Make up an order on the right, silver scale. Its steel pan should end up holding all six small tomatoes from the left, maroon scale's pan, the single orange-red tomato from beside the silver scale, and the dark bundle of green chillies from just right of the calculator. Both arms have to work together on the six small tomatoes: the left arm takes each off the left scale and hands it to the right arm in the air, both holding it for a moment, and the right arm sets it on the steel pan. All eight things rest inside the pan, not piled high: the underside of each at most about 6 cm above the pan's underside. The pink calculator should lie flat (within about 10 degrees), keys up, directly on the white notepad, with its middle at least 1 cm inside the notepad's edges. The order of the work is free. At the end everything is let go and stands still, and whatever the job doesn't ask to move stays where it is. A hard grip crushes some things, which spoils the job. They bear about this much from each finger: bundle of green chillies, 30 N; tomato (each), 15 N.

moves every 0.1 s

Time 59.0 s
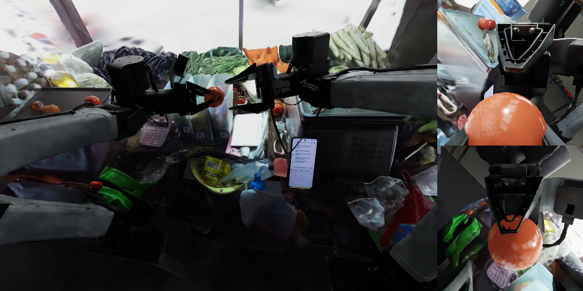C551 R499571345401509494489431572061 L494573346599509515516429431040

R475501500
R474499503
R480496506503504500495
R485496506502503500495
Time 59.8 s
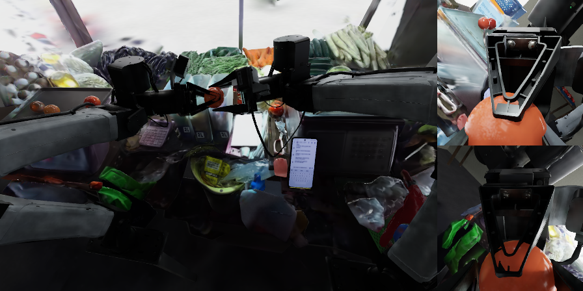C551 R490572344401510492488431571052 L494573346599509514516429431040

R500499505501503500500
R500499505501503500500
R500499504
R500499503
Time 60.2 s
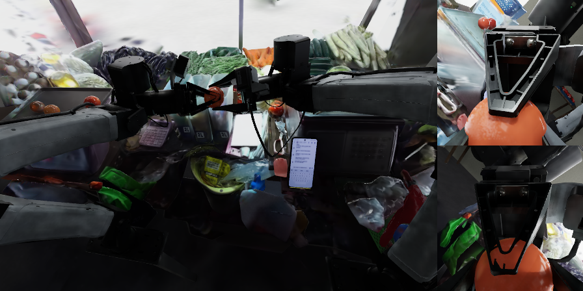C551 R490572345401510494489431572051 L494573346599509514516429431040

hold
hold
R500500500501500500495
R500500499500500500495
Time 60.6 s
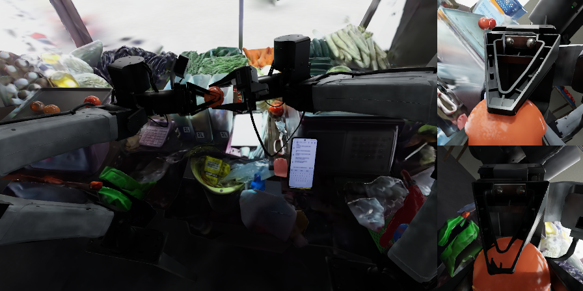C551 R490572346401510495490431571048 L494573346599509515517429432040

R500500499500500500495
R500500499500500500495
R500500499500499500495
R500500499500499500495
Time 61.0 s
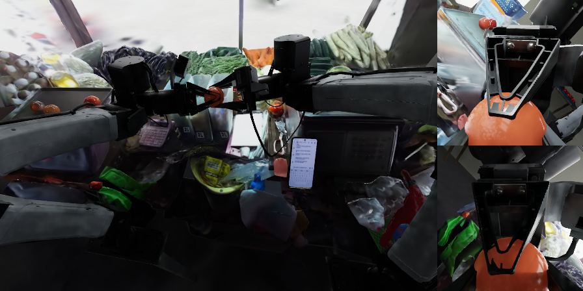C551 R490572346401510495490431571042 L494573346598509515517429432040

R500500499500499500495
R500500499500499500495
hold
hold
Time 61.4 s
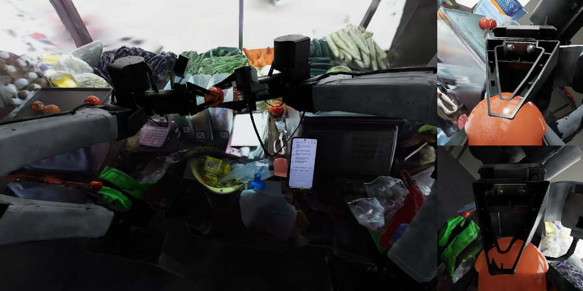C551 R490572346401510495490431571040 L494573346598509515517429432040

hold
R500500499500500500508
hold
hold
hold
